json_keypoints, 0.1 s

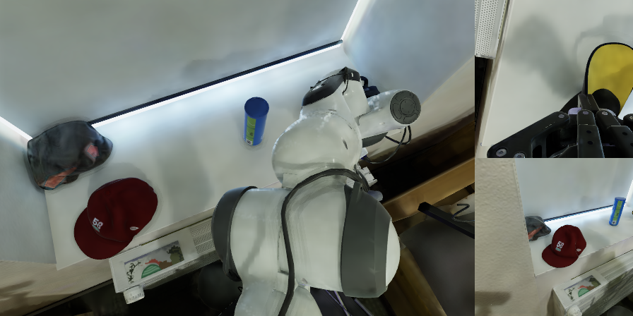R 354 -636 124, 31 -31 -90, 95 4 32, 1. Camera 229 -63 914, 29 -25 -92, -65 -76 0
{"arm": {"points": [316.6, -598.7, 232.0, 343.8, -636.7, 121.0, 364.2, -635.8, 127.7]}}

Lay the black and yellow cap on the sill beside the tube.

{"arm": {"points": [315.4, -592.7, 248.8, 345.8, -629.5, 138.2, 364.6, -629.0, 145.0]}}
